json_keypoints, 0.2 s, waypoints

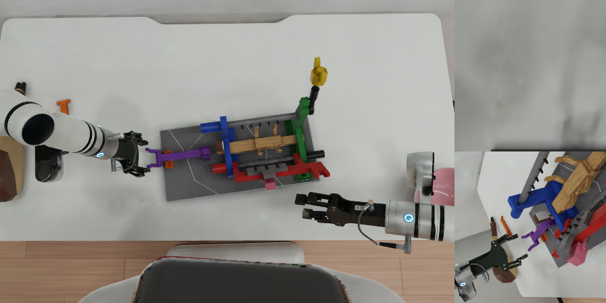R 183 -137 189, 15 89 -43, -37 -36 -86, 58. L 311 208 82, 3 -27 -96, 99 11 -1, 58. Camera 145 3 861, 22 1 -98, -2 -100 -2
{"right": {"points": [165.3, -243.8, 241.6, 197.6, -123.3, 222.8, 168.8, -151.1, 156.2]}, "left": {"points": [307.8, 240.7, 197.2, 349.6, 212.2, 81.6, 272.1, 203.4, 82.0]}}

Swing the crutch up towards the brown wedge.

{"right": {"points": [164.6, -245.1, 240.9, 197.2, -124.4, 222.9, 167.9, -152.3, 155.3]}, "left": {"points": [306.9, 237.8, 184.7, 349.9, 210.3, 69.3, 272.2, 200.3, 69.2]}}
